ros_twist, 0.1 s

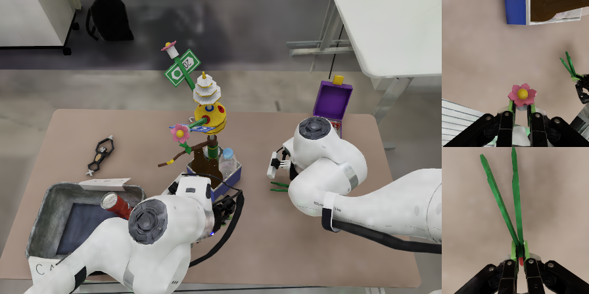R 409 -288 46, -2 -19 -98, 97 -26 3, 10. L 286 -24 167, 30 -37 -88, 55 -69 48, 19. Camera 28 -5 952, 51 -2 -86, -2 -100 0

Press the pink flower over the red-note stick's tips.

right_twist: {linear: {x: -0.003, y: 0.001, z: -0.005}, angular: {x: 0.02, y: 0.02, z: -0.03}}
right_gripper: {position: 0.000}
left_twist: {linear: {x: 0.000, y: 0.000, z: 0.000}, angular: {x: 0.00, y: 0.00, z: 0.00}}
left_gripper: {position: 0.000}
